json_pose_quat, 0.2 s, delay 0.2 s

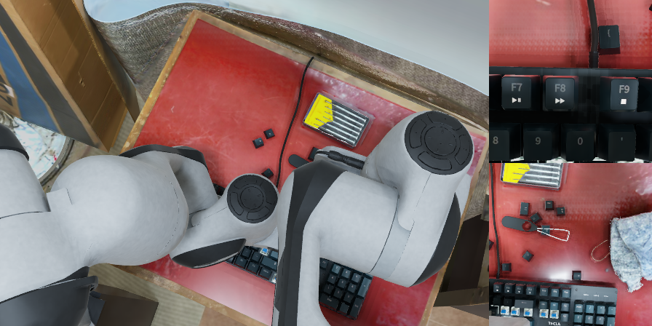R 332 -232 303, -1 2 -100, -3 -100 -2, 78. L 263 -68 60, -2 0 -100, -8 -100 0, 14. Camera 117 -108 1166, 23 8 -97, 31 -95 0
{"right": {"position": [0.332, -0.232, 0.303], "rotation": [0.009, -1.000, 0.014, 0.003], "gripper": 0.078}, "left": {"position": [0.263, -0.068, 0.060], "rotation": [0.000, -0.999, 0.040, 0.008], "gripper": 0.014}}

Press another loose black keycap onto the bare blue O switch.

{"left": {"position": [0.262, -0.065, 0.059], "rotation": [0.001, -0.999, 0.046, 0.002], "gripper": 0.011}}
